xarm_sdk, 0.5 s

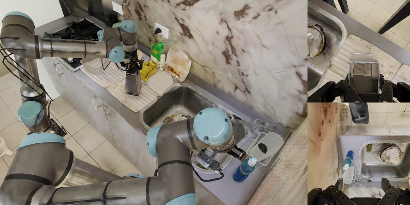R 371 -455 662, 49 -5 -87, 3 100 -4, 87. L 576 246 426, -1 0 -100, -49 87 1, 63. Camera -42 -522 1297, 47 44 -77, 69 -72 0
right.set_servo_cartesian([371.1, -455.0, 661.5, -177.4, 29.4, 179.8])
right.set_gripper_position(846)
left.set_servo_cartesian([575.8, 246.4, 426.3, 179.7, -0.3, -150.5])
left.set_gripper_position(613)

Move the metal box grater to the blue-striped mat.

right.set_servo_cartesian([371.1, -455.0, 661.6, -177.4, 29.4, 179.8])
left.set_servo_cartesian([586.0, 426.8, 424.9, 179.7, -0.3, -160.8])
left.set_gripper_position(222)
